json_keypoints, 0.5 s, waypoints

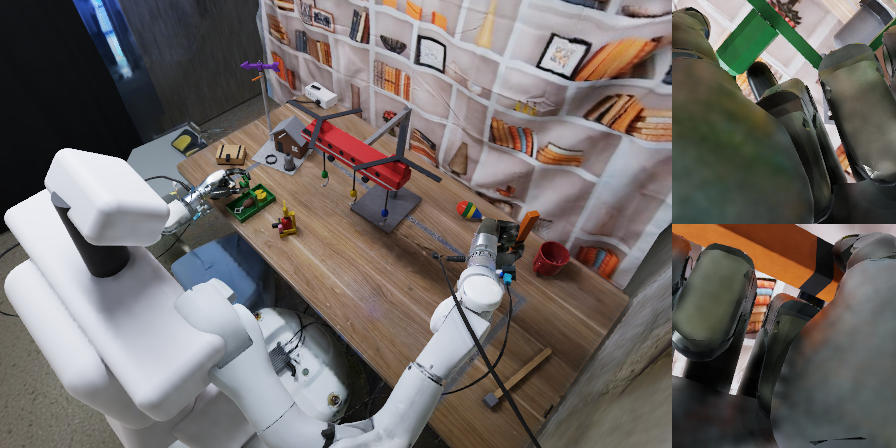R 629 -454 381, 88 -45 -18, -46 -89 -4, 13, tips -38 -151 239, -39 -173 240, -18 -139 143, 9 -133 147, 29 -139 138. L 408 355 114, 66 -74 -13, 74 67 2, 33, tips -14 153 233, -15 193 232, 1 151 133, 23 148 131, 42 154 122. Camera -56 -562 1185, 42 43 -80, 72 -70 0
{"right": {"points": [523.6, -399.8, 402.8, 636.3, -439.0, 381.9, 621.1, -468.1, 380.5], "thumb": [-38.5, -150.5, 238.8], "index": [-39.4, -172.7, 240.0], "middle": [-17.8, -138.6, 143.2], "ring": [9.4, -133.4, 147.4], "little": [29.1, -138.6, 138.4]}, "left": {"points": [328.2, 443.0, 129.9, 427.8, 372.6, 114.6, 388.2, 337.0, 113.4], "thumb": [-14.3, 152.5, 232.7], "index": [-14.7, 193.3, 231.7], "middle": [1.2, 150.7, 133.0], "ring": [22.8, 147.7, 131.4], "little": [41.7, 153.9, 122.1]}}

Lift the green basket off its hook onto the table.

{"right": {"points": [516.2, -400.7, 388.0, 627.2, -443.1, 368.6, 618.4, -461.0, 367.5], "thumb": [-38.6, -150.2, 238.9], "index": [-39.2, -171.8, 239.7], "ring": [9.4, -133.4, 147.3]}, "left": {"points": [302.7, 471.3, 133.3, 403.2, 401.7, 117.4, 361.2, 364.2, 116.5]}}
